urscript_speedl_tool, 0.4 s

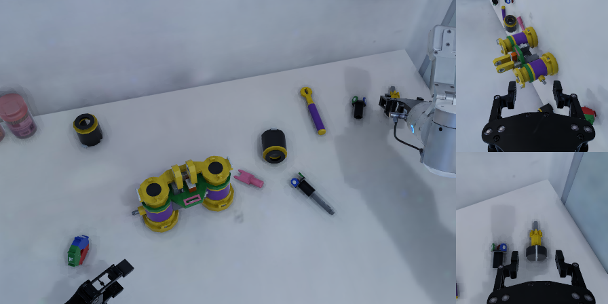R 323 671 541, 11 63 77, 99 0 -14, 51. L -154 634 197, 56 42 71, -39 89 -23, 49. Camera 744, 0 84 54, 100 0 0

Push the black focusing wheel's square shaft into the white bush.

speedl(in_tool([-0.013, 0.001, 0.025, -0.02, 0.00, 0.02]), a=5) # right
rq_move(66) # right
speedl(in_tool([0.000, 0.000, 0.000, 0.00, 0.00, 0.00]), a=5) # left
rq_move(76) # left
